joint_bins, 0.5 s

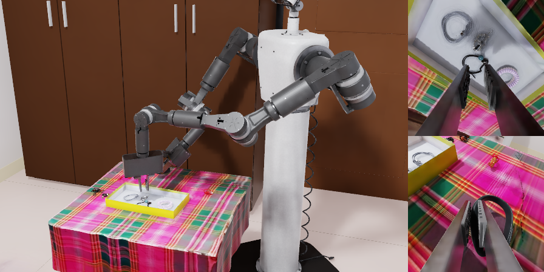R joints -58 82 30 -100 -9 90 62, 523 -125 48, 69 -7 -72, -6 -100 3, 9. L joints -144 -106 147 -40 -42 82 44, 646 72 79, -2 -13 -99, -100 1 1, 19. Camera 989 1678 878, -32 -88 -34, -94 34 0

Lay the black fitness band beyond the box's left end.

134 135 123 119 181 108 44 14 128 128 128 128 128 128 128 57
